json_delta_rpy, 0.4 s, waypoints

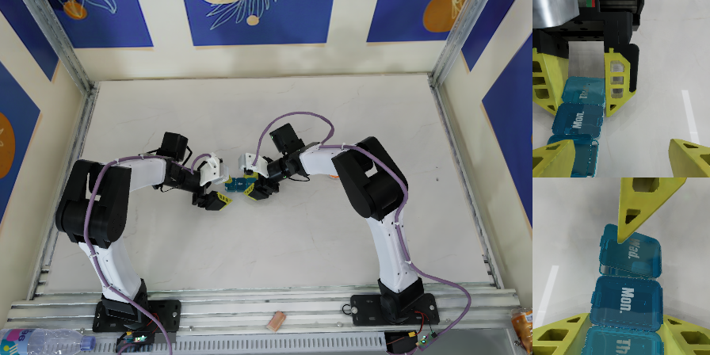R 344 46 16, -6 79 -60, 100 6 -3, 40. L 308 94 55, 0 -83 -56, -100 -4 5, 58. Camera -178 -11 956, 50 0 -86, -2 -100 -2

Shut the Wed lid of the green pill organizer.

{"right": {"position": {"x": 5.0, "y": -4.0, "z": -0.9}, "rotation": {"roll": -1.0, "pitch": 0.1, "yaw": -1.6}, "grip": 0.31}, "left": {"position": {"x": -0.2, "y": -2.6, "z": 8.0}, "rotation": {"roll": 0.5, "pitch": -2.0, "yaw": 0.0}, "grip": 0.62}}
